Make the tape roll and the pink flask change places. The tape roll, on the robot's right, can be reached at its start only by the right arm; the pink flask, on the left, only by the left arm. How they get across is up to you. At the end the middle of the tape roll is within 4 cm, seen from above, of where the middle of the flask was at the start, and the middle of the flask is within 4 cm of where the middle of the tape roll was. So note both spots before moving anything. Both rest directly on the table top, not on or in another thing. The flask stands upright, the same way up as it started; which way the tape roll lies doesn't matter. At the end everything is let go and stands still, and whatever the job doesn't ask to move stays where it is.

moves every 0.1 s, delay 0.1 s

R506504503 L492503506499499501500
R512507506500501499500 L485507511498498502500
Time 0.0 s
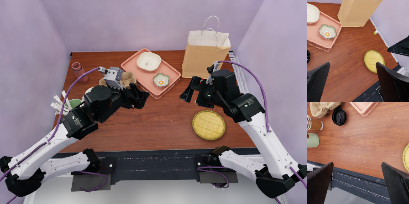C561 R537666351458563565586551507086 L484651349555523580580457458086

R525515514499503496500 L467515524496495504500
R533517518500502495500 L455521532494495506500
R541522524500502493500 L445528537492495508500
R546527528500501491500 L444532537490496510500
R547529531500501489492 L447535536488498511500
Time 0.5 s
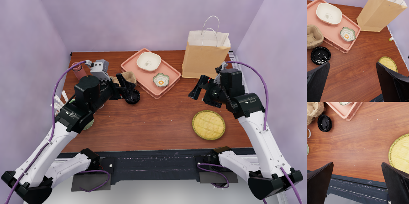C561 R550674356468569565589546495086 L466656362540530587587458474086

R548528533501501488492 L450537536486498512500
R549526534502501487490 L449532537486497512500
R550526536503501486495 L447524539487496512500
R552526537503502486492 L445517540490495512500
R554526538503503485495 L442515542491494513500
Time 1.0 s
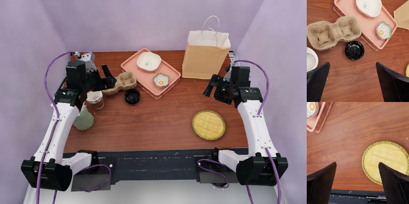C561 R569688367484577562593532483075 L442673378522554581594467496086

R557526539502505484493 L441519543490493513500
R560526540502506483495 L439521544489492514500
R561526540502506482493 L436521544489491514500
R563526540503507482500 L432521544489490515500
R563524539503506483495 L430521544490489514500
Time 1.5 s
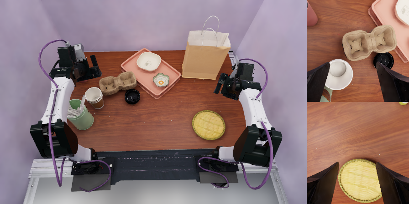C561 R588702379500581559595518475065 L419683395505569572597480513086

R563522539503506484500 L428521544490489514500
R558517536504505486500 L434519539491491512500
R553509536505504487500 L439517534493492511500
R543496534507502488500 L453511523495495509500
R535488532509501489500 L464506516496497507500
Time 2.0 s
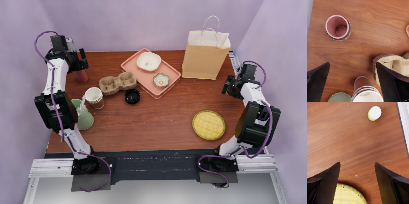C561 R606717387514583553594506467061 L395694411487577562596494527086

R525485525508500491500 L477499508498498505500
R518484518507500493500 L485495504499499504500
R515484515506500494500 L490495499500500503500
R513484514506500495500 L492494499
R513484514506500495500 L492494500
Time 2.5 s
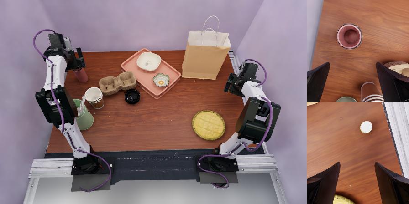C561 R610717391517581556594502467061 L390696414484578560596498528086

R513485513505501495500 L492494500
R511487512505501496500 L493494500
R507492508503500497500 L494495501
R503498503 L497497501
hold
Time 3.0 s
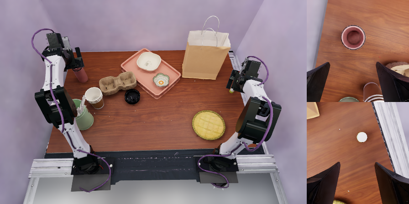C561 R613713395521577560594500466061 L388695414482578560596500528086

hold
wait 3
R503508502 L500510503
R506516504 L499519507
R512530513 L497535515
R515540519501500500500 L495550523
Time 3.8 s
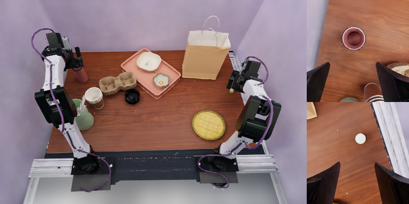C561 R615715396522578559594500466061 L388695415482577561596500528086

R515541525502500500500 L494556526
R513535528504499499500 L494554528500500500500
R511522529506499498500 L494540526
R510512530508499498500 L495527526504500501500
R508505525507499498500 L496514522506500501500
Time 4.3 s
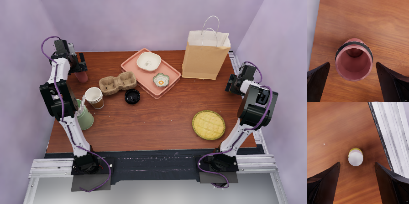C561 R620733403522579558594499465061 L385716423483580557596500528086

R505503520506499499500 L497505521506500501500
R501504508502499500495 L499499514505500501500
R497505499499499502495 L500498508503500501500
R496504497498499502485 L501499505502500500487
R496503497498499502488 L502500504501500500487
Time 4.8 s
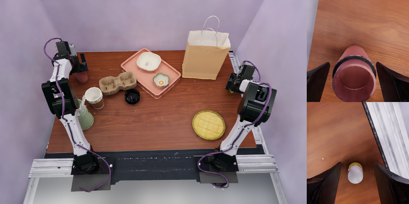C561 R622734407523576560594499465056 L384718426482579559596500528084

R496503497498499502491 L502500504501500500491
R496504496498499502500 L502500504
R495505496498499502500 L502501503
R495505495497499502500 L502501503
R495505495498499502460 L502501502501500500460
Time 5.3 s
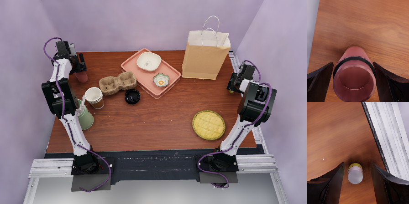C561 R622733407523576561594499465046 L384718426482578559596500528073

R495505496498499502460 L502500502501500500460
R496503498499499502466 L502500502501500500460
R497503498499499501476 L502500502501500500460
R497503498499499501476 L502499502501500500460
R497503498499499501476 L501499502501500500460
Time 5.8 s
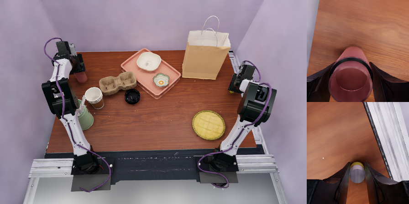C561 R622734407523577560594499466025 L384718426482579559596500528059

R497497498 L500495501
R497492498 L500489501
R498480498 L500479501
R498468498 L500468501
R499456499 L500458501
R501444502 L501454500
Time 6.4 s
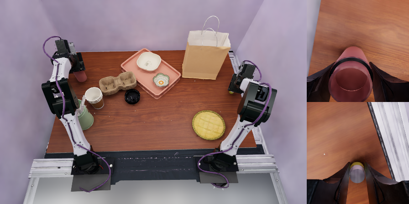C561 R620733405520580556594500467025 L383714427482578560596500528059

R503447505505501498490 L502467497
R503457505506501497490 L502483494
R503472503505501497490 L502497492497500499490
R502481501503501498490 L502501492496500499490
R502481503504501498490 L502499495
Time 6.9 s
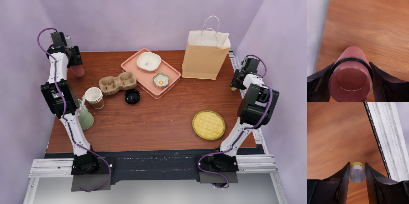C561 R620725405520580556594500467025 L383705428481577561596500528059

R503480504505501497490 L502498496
R504480505505501497490 L501496498
R504481505505501497490 L500494500
R503488505504501498490 L499494502
R503496504 L500495502
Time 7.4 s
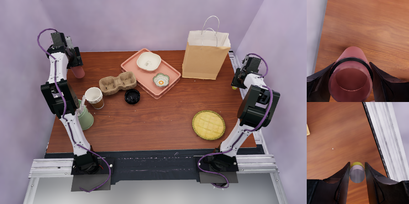C561 R620720405520579558594500467025 L384705426482579559596500528059

R503500503 L500498501
R502501503
R502501503
R502501503
R501502502
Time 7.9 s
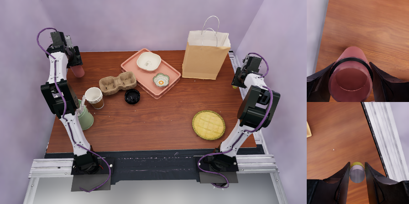C561 R620719406521578559594500467025 L384704427482578560596500528059

R501502501
R500503500
R500504499
R500504499
R500504499
R490498493499499500490 L507494496
R481491488499498500490 L514488493500501500490
R461484477498492500490 L529480484500504499490
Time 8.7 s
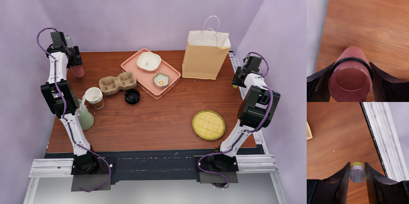C561 R621719407521577560594500467025 L384704427482578560596501529059

R443477465498487500490 L544472476501507499490
R424476455498480501490 L557463467501511499490
R418479451497476501490 L564453465504514500490
R417490447495472501490 L566454465505516500490
R416499446494470501490 L566463464504517499490
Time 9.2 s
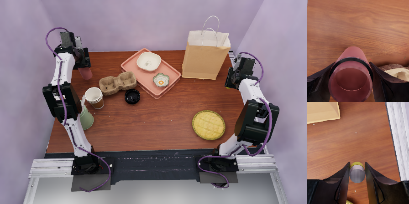C561 R602707397513574566598499481025 L401699419488579559598501519059

R415506444492467501490 L565475463502519499490
R415509443492466501490 L566484463500521499490
R416511443493465501490 L567489461500522499490
R418513442493464500490 L568490461500523499490
R419517440492464500490 L568491460501523499490
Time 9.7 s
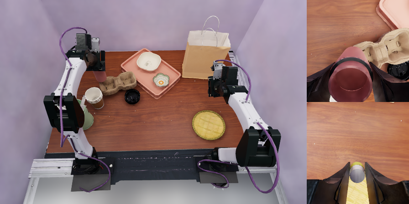C561 R571703381489573567598498518025 L427691408501579562600502496059

R421519441492464499490 L567491461501523498490
R423522441492465499490 L566496461501523498490
R425524440493465498490 L566499463501523498490
R428526441493467498490 L565505463501522498490
R430526443494468498490 L566507465502521498490
